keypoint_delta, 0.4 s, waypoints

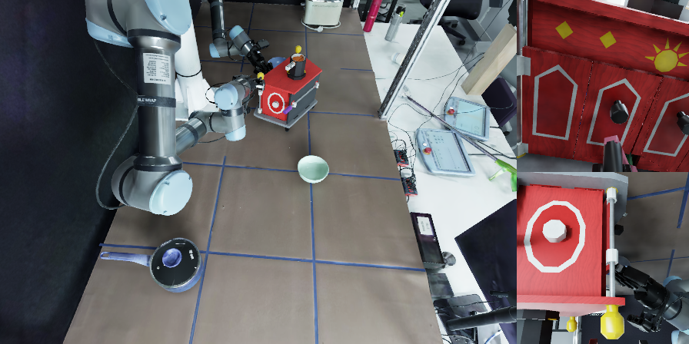R -5 730 982, 32 39 86, -94 0 35, 39. L 81 904 1213, 62 44 -65, -64 -21 -74, 21. Camera 1024, 1 82 57, 100 -1 0

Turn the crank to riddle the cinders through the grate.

R500500500496500502504500498 L507505507500500502494501495
